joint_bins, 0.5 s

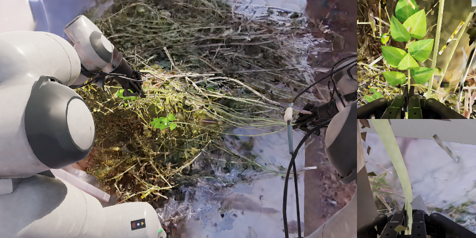R joints -6 24 -16 -120 42 117 32, 500 -296 90, -7 56 -82, -99 -12 0, 10. L joints 23 7 -3 -125 -22 119 -57, 484 321 198, -6 -38 -92, 100 -1 -7, 5. Camera 65 -4 915, 42 19 -89, 22 -97 -11

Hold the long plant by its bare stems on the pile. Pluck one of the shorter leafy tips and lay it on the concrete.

129 128 127 128 128 128 128 0 133 132 134 138 132 118 135 13
